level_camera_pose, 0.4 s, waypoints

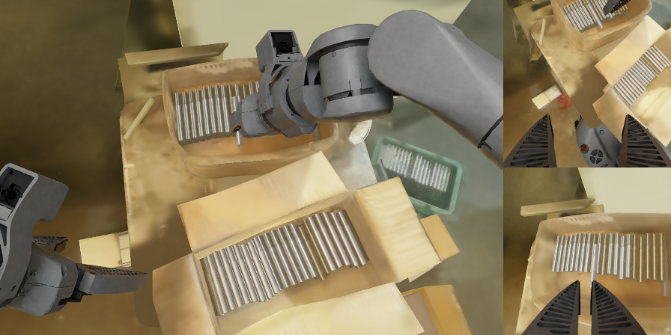R 7 658 298, -30 92 25, 94 25 22, 18. L -181 572 58, 23 96 13, 91 -17 -38, 119. Base. Camera 1508, 3 95 32, 100 -3 0
R502665325470592525594525522018 L455643265523596513591483462119 B500500500

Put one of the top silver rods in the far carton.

R512660300462592509589534529018
